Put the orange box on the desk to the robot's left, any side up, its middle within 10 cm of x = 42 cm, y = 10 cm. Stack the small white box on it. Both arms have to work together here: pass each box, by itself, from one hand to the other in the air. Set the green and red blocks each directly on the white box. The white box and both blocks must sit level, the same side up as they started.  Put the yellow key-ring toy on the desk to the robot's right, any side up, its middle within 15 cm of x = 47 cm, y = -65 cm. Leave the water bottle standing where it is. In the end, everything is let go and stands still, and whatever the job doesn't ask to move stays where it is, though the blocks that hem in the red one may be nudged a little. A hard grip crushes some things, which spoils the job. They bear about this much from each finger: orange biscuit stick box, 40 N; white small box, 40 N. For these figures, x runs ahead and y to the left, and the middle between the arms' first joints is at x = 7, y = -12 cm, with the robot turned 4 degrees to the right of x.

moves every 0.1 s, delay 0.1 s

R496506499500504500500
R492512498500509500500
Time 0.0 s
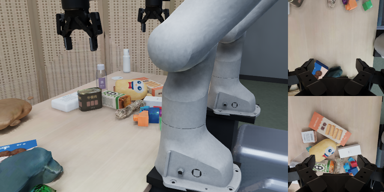C519 R509528545497600499588502453085e614444489 L452530437504600499589496454085e553443380

R485523497500516499500
R480534494499522499500
R476542493498526498500
R475547494498528497500
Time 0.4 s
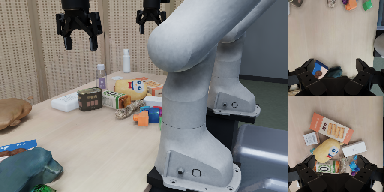C519 R504532544496600501579504438085e611442490 L452530437504600499589496454085e553443380

R475548496498529497500
R474547497498529497500
R474546497498529498500
R474545496498529498500
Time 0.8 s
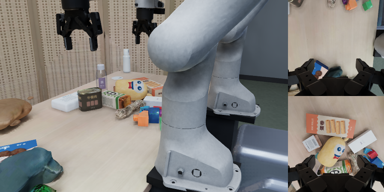C519 R497544542497600502558503419085e599438493 L452530437504600499589496454085e553443380

R474544496497529498500
R474544496497529498500
R473544496497529498500
R471545496497529498500
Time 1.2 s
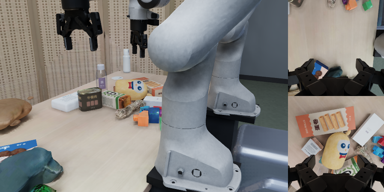C519 R491554541498600502536503407085e589436497 L452530437504600499589496454085e553443380

R475545496497523498500
R480544498497517498500
R486540500498512498500
R490534502499509498500
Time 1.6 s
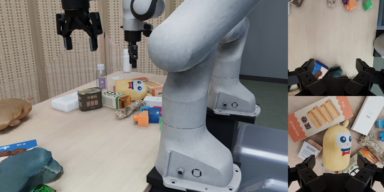C519 R485566539499600500515501401085e577436503 L452530437504600499589496454085e553443380

R493525503500506498500
R494520503501503499500
R495517503
R496516503
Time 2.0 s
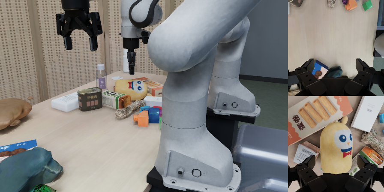C519 R484573539499600499509500400085e570436508 L452530437504600499589496454085e553443380

R498517503501501498500
R499517503
R499518503
R498517503
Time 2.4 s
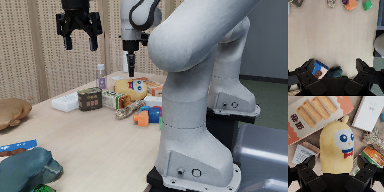C519 R484575539499600500509500400085e568437509 L452530437504600499589496454085e553443380

R498514502
R498511502
R498508502
R498507503
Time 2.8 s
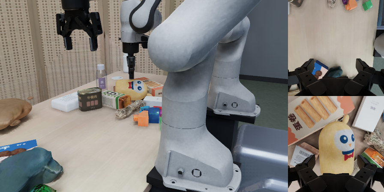C519 R484577539499600500509500400085e566437510 L452530437504600499589496454085e553443380

R498506503
R498506503
R498506503
R498506503
R498506503
R498506502
R498506501
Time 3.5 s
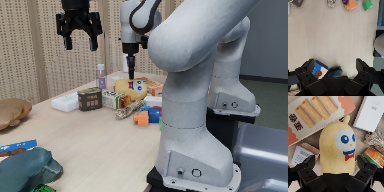C519 R484578540500600500508500400085e566437511 L452530437504600499589496454085e553443380

R498504500
R499502500
hold
hold
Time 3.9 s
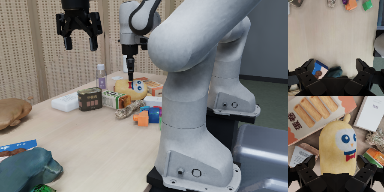C519 R483579540501600500508500400085e564438512 L452530437504600499589496454085e553443380

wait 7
R501504500500501500500
R501510500
R501514500
R502519499
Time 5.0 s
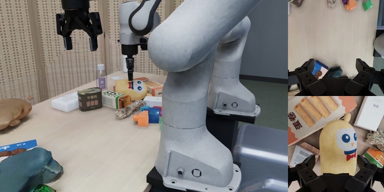C519 R483580540500600501508501400085e563438513 L452530437504600499589496454085e553443380

R502522499
R503524499
R503524500
R503523500
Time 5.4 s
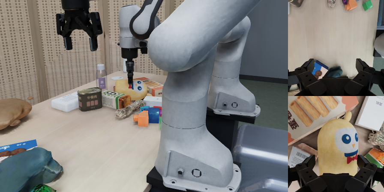C519 R482584540500600501508501400085e560439515 L452530437504600499589496454085e553443380

R503522501
R503521502
R502521502
R502521502
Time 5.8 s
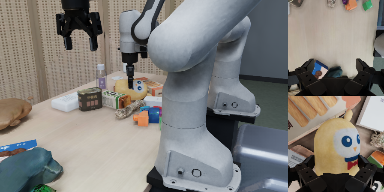C519 R483589539500600501508501400085e557441518 L452530437504600499589496454085e553443380

R502518501
R503516501
R503514501
R503513501
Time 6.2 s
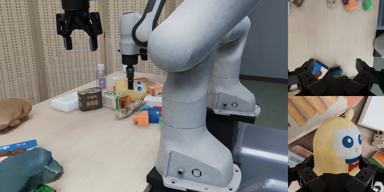C519 R482590540500600501508501400085e555441519 L452530437504600499589496454085e553443380

R503512501
R503512501
R503511501
R503510501
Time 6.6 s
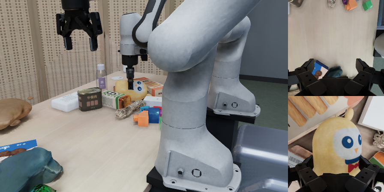C519 R482591540499600501508501400085e555442520 L452530437504600499589496454085e553443380

R503510501499501499460
R503510501499500499460
R503510501499500499460
R505509500499500499460e494503504
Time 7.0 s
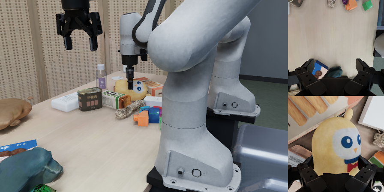C519 R482591540499600501507501400080e555442520 L452530437504600499589496454085e553443380

R505509500499500499460
R505509500499500499460
R505509500
R505509500
R505509500
R505509500
R505498500
R505487500
R505467500
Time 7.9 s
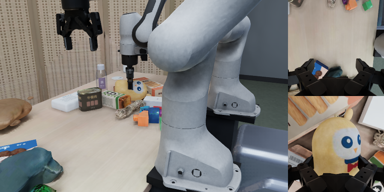C519 R482590540499600501507501400080e556441519 L452530437504600499589496454085e553443380

R505448499
R509432505499496499460
R512421510499492500460
R516433515499488501460
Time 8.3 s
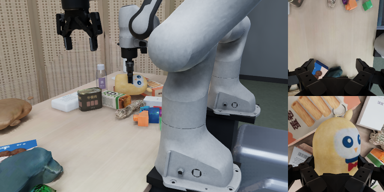C519 R482580541501600501508501400078e562439514 L452530437504600499589496454085e553443380

R519450516499488501490
R519469514498488501490
R517484509497490500490
R515491504496491500490
